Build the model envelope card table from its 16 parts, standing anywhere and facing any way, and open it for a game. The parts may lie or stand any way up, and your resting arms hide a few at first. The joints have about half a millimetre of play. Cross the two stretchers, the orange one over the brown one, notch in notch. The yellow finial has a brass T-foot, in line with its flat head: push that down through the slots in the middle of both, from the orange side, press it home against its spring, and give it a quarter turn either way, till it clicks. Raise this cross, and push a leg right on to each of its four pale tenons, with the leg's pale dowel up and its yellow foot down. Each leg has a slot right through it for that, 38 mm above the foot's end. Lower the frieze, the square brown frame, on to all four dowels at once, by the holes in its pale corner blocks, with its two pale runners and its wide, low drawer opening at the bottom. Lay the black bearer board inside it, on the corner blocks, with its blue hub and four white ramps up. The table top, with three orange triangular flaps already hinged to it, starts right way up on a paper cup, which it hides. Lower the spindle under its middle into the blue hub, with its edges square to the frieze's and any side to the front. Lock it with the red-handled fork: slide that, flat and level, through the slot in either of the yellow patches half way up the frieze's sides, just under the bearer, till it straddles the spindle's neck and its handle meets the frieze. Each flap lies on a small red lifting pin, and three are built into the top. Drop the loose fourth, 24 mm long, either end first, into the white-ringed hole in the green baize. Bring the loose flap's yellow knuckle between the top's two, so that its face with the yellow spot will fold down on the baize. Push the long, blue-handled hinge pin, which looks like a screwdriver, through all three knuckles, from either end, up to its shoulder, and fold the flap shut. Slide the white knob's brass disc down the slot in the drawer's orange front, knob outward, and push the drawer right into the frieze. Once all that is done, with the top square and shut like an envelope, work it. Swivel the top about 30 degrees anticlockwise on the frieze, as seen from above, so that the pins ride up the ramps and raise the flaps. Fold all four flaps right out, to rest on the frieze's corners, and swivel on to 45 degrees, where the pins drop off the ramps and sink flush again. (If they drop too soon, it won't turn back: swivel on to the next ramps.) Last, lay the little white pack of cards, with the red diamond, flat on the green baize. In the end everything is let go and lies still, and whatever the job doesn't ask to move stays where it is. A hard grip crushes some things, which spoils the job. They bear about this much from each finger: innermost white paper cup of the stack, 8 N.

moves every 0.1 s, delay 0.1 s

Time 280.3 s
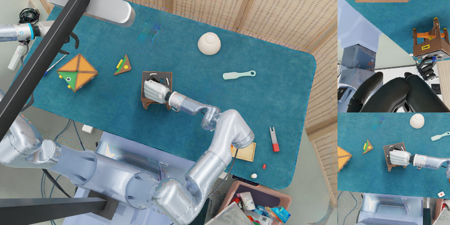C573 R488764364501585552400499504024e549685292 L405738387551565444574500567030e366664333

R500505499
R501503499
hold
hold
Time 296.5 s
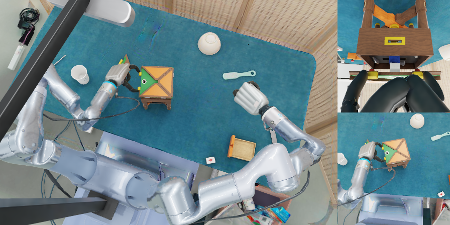C573 R574733339514593533413496549034e565661261 L468761364576565498503499600080e399696344

hold
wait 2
L500505501
L500509500
L500510499
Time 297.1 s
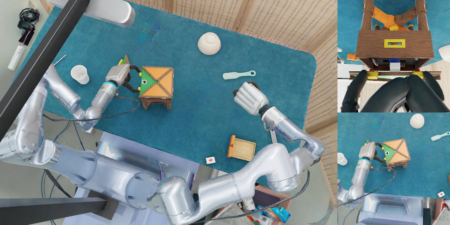C573 R574733339514593533413496549034e565661261 L468763364576565498503499600080e399697344

L500506500
L500505500
L500506500
L500506500
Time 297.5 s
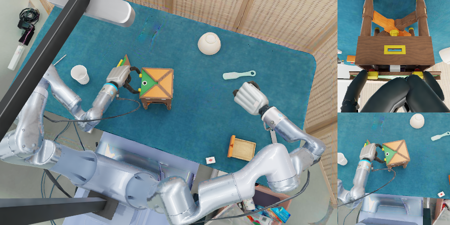C573 R574733339514593533413496549034e565661261 L468766364576565498503499600080e399699343

L500505500
L500505500
L500504500
hold
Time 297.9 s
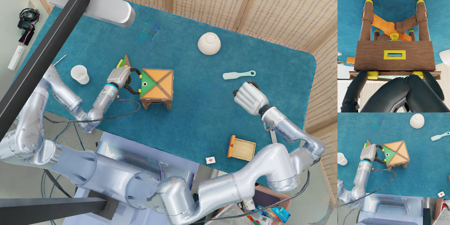C573 R574733339514593533413496549034e565661261 L468767364576565498503499600080e399700343

hold
hold
L499501499500500500523
L499501499500500500523
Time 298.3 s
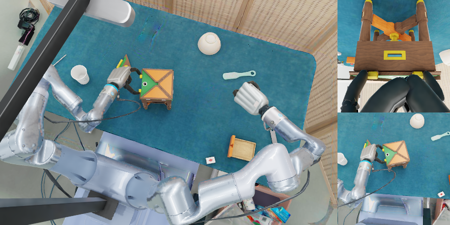C573 R574733339514593533413496549035e565661261 L468768364576565498503499600080e399700343

L499501500500500500519
L500500500500500500505
hold
hold
